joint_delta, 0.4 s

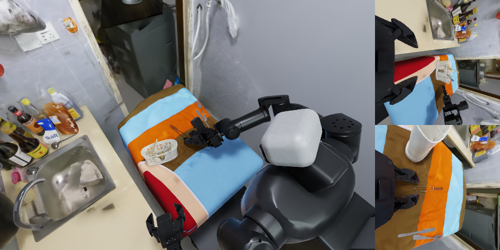R joints -62 -29 93 -94 -96 8 -55, 541 -10 32, 69 14 -71, 19 -98 -1, 37. L joints 57 7 50 -162 28 50 -33, 263 338 179, 77 -21 -60, -27 -96 -1, 92. Camera 84 341 1032, 44 -34 -83, -61 -79 0

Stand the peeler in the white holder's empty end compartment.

R507531505567507496538499
